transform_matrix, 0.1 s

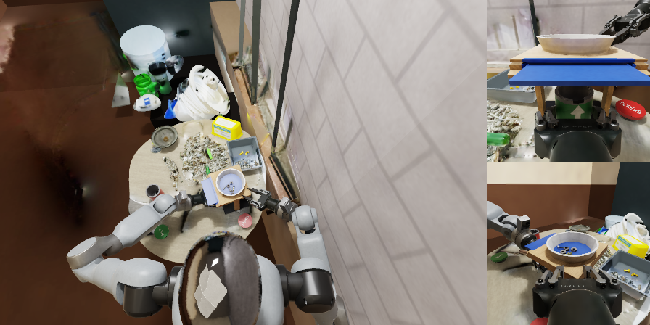R 388 -57 183, 52 76 -39, 83 -56 1, 37. L 426 46 66, 31 -89 -34, -94 -33 0, 71. Camera -13 -34 1281, 45 -1 -89, -2 -100 1
right matrix: 0.212 0.826 0.523 0.388 0.325 -0.564 0.759 -0.057 0.922 0.009 -0.387 0.183; gripper: 0.037
left matrix: 0.113 -0.944 0.309 0.426 -0.318 -0.329 -0.889 0.046 0.941 0.003 -0.338 0.066; gripper: 0.071

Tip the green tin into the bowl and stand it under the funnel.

right matrix: 0.228 0.824 0.519 0.386 0.330 -0.567 0.755 -0.058 0.916 -0.001 -0.401 0.176; gripper: 0.036
left matrix: 0.111 -0.945 0.308 0.435 -0.317 -0.327 -0.890 0.017 0.942 0.001 -0.336 0.066; gripper: 0.030
